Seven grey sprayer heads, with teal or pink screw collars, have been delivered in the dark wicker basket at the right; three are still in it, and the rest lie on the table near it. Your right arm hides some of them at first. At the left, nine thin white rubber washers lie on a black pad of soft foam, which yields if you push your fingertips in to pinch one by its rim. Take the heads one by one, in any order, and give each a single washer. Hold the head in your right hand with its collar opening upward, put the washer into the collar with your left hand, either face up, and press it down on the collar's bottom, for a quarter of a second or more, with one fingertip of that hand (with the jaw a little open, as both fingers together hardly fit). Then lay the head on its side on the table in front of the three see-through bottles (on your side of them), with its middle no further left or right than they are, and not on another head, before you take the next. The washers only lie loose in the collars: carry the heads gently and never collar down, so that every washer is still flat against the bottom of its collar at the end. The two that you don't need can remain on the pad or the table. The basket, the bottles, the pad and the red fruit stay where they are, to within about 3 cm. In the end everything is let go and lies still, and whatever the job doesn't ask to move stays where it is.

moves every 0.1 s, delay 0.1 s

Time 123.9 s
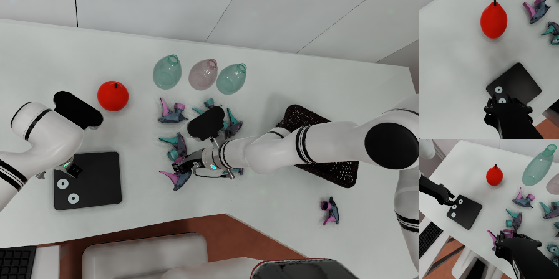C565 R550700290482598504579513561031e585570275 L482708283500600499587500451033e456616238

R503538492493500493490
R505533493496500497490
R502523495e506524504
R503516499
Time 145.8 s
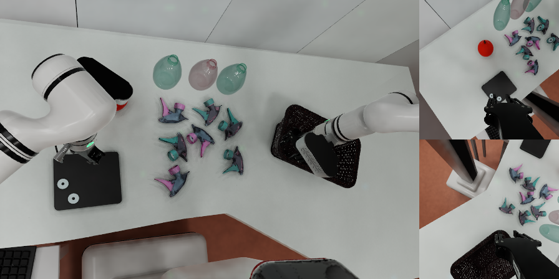C565 R623678299501600501441500581040e632549274 L493677287500600500587499451032e457604250

R524498496
R510499500
R503499500
hold
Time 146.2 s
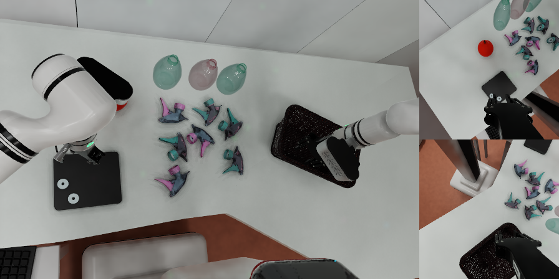C565 R632678297500600500443500582040e641549270 L493677287500600500587499451032e457604250

hold
hold
hold
hold
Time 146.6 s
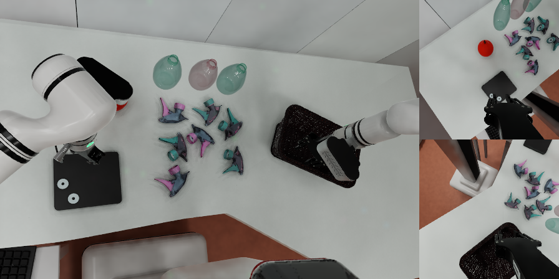C565 R632678297500600500443500582040e641549270 L493677287500600500587499451032e457604250

hold
hold
hold
hold
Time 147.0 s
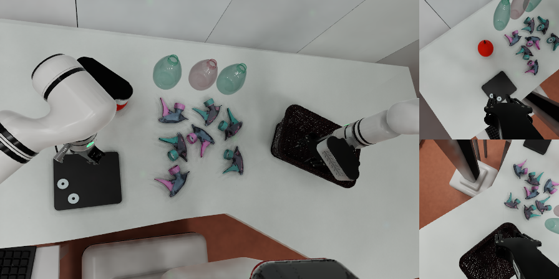C565 R632678297500600500443500582040e641549270 L493677287500600500587499451032e457604250

hold
hold
hold
hold
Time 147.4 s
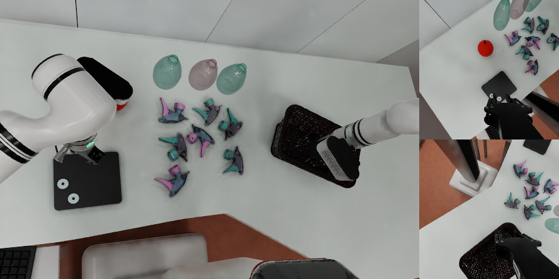C565 R632678297500600500443500582040e641549270 L493677287500600500587499451032e457604250

done
